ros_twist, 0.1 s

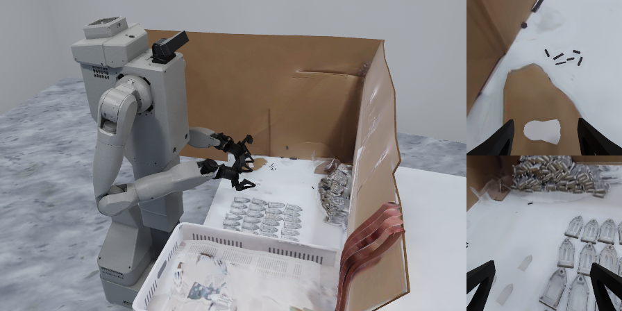R 456 50 154, 79 48 -38, 44 -88 -21, 89. L 363 327 63, 63 46 -63, 54 -84 -9, 56. Camera 887 -1392 1306, -28 78 -56, 94 34 0

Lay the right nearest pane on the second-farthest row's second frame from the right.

right_twist: {linear: {x: -0.117, y: 0.187, z: -0.076}, angular: {x: -0.17, y: 0.18, z: 0.42}}
right_gripper: {position: 0.089}
left_twist: {linear: {x: 0.000, y: 0.000, z: 0.000}, angular: {x: 0.00, y: 0.00, z: 0.00}}
left_gripper: {position: 0.057}
